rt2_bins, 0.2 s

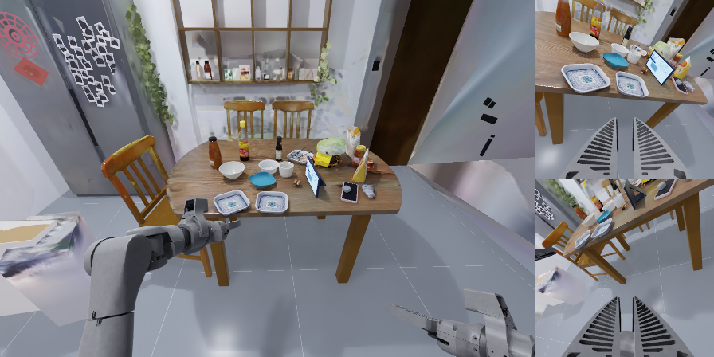R 333 -299 87, 66 47 -59, 13 -84 -52, 20. L 592 142 133, 74 -39 -55, -19 -91 38, 26. Base. Camera 51 26 671, 84 0 -55, 0 -100 0

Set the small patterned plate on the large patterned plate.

0 128 128 128 128 128 128 211 128 128 128 128 128 128 201 134 129 128
